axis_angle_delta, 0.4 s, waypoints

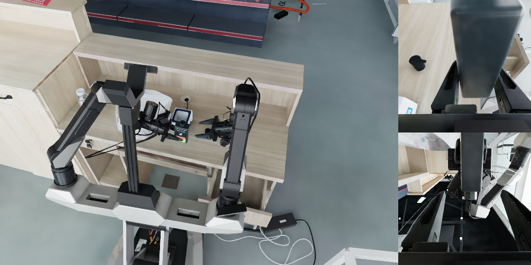R 251 -179 205, 6 94 -35, -100 6 0, 69. L 255 -87 138, -6 -96 -28, -100 6 1, 36. Camera -519 -312 1112, 63 11 -77, 18 -98 0

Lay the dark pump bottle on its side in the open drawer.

right position: 0.4 8.2 -2.1; rotation: 0.97 -0.22 -0.09 1.1; gripper: 7.0
left position: 0.0 0.0 0.0; rotation: -0.45 0.11 -0.89 0.1; gripper: 0.0
